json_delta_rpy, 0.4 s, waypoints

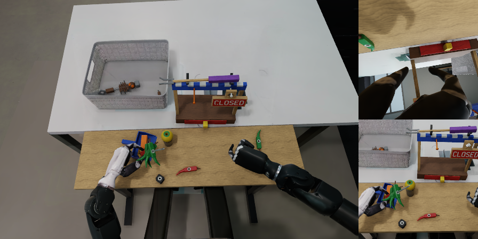R 422 -201 85, 81 9 -58, 1 99 17, 31, tips 2 88 167, 2 138 186, -10 96 122, -27 101 119, -48 106 117. L 413 134 95, 33 -81 -49, 93 17 33, 15, tips -4 107 162, -3 144 171, 7 109 114, 24 112 115, 42 111 114. Camera 146 -12 862, 45 2 -89, -4 -100 -4

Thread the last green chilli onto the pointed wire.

{"right": {"position": {"x": 16.5, "y": -61.5, "z": -25.6}, "rotation": {"roll": -5.7, "pitch": 2.9, "yaw": -3.0}, "grip": 0.42, "thumb": {"thumb_x": 0.0, "thumb_y": -0.7, "thumb_z": 0.2}, "index": {"index_x": 0.0, "index_y": 0.6, "index_z": 0.1}, "ring": {"ring_x": 0.0, "ring_y": 0.0, "ring_z": -0.1}}, "left": {"position": {"x": 0.3, "y": -2.1, "z": 1.3}, "rotation": {"roll": 0.0, "pitch": -0.2, "yaw": -0.5}, "grip": 0.00, "thumb": {"thumb_x": -0.1, "thumb_y": -0.7, "thumb_z": 0.3}, "index": {"index_x": 0.0, "index_y": -0.7, "index_z": -0.2}}}
